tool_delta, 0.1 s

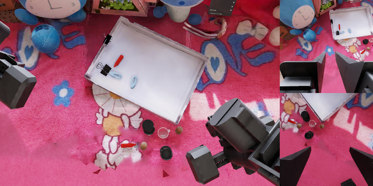R 170 570 26, -18 97 15, 91 10 41, 86. L -238 455 174, 25 90 35, 81 1 -59, 21. Camera 698, 0 97 24, 100 0 0

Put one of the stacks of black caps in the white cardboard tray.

R511463526497489498500 L500500500500500500501
